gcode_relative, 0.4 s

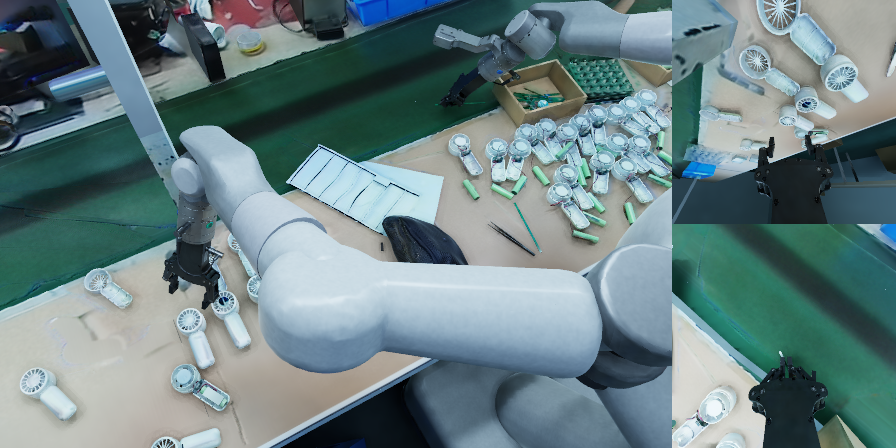R 630 -97 20, 38 33 -86, 67 -75 1, 5. L 408 608 110, -20 39 -90, -79 -60 -8, 57. Camera -8 545 903, 45 -24 -86, -48 -88 0

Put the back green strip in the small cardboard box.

T1 G91 G1 X0.7 Y-0.1 Z0.6 A0.0 B0.0 C0.0 S0.0
T2 G91 G1 X0.0 Y0.0 Z0.0 A0.0 B0.0 C0.0 S58.1
